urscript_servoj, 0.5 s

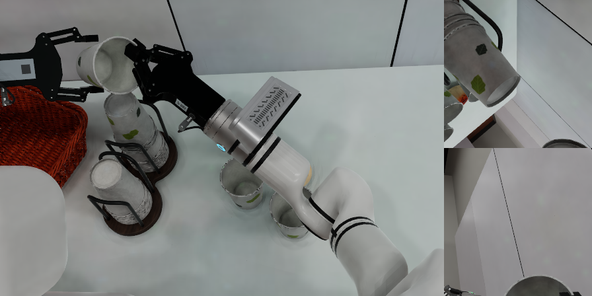R joints 24 118 -119 -44 -3 -65 42, 418 24 315, 52 77 38, 85 -47 -21, 3. L joints -27 -76 113 69 42 57 -226, 420 95 287, 31 -89 -34, 75 0 67, 62. Camera 5 -195 806, 47 16 -87, 7 -99 -15
servoj([0.4110, 2.0613, -2.0819, -0.7707, -0.0546, -1.1412, 0.7392]) # right
rq_move(243) # right
servoj([-0.4748, -1.3340, 1.9695, 1.2120, 0.7299, 0.9959, -3.9477]) # left
rq_move(1) # left

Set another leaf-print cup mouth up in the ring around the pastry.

servoj([0.3397, 1.7623, -2.1386, -1.0157, -0.0768, -1.0363, 0.9479]) # right
rq_move(255) # right
servoj([-0.3755, -1.2113, 1.8933, 1.1910, 0.6579, 1.1562, -3.8958]) # left
rq_move(0) # left
